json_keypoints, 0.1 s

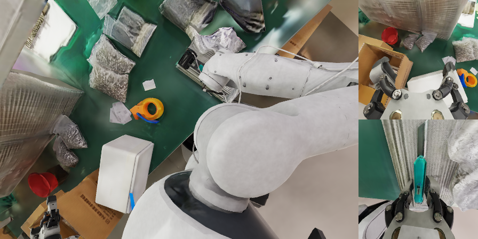R 108 -384 39, 20 -6 -98, -30 -95 -1, 28. L 459 242 365, 83 -12 -54, -15 -99 -1, 120. Camera 60 -304 749, 14 21 -97, -93 -30 -20
{"right": {"points": [84.2, -377.3, 156.2, 115.2, -361.0, 38.9, 100.5, -407.0, 38.6]}, "left": {"points": [359.1, 256.3, 430.1, 448.3, 172.5, 364.3, 469.1, 311.1, 365.3]}}

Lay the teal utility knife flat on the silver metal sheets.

{"right": {"points": [84.0, -376.1, 156.0, 117.9, -352.0, 38.7, 97.7, -415.3, 38.7]}}
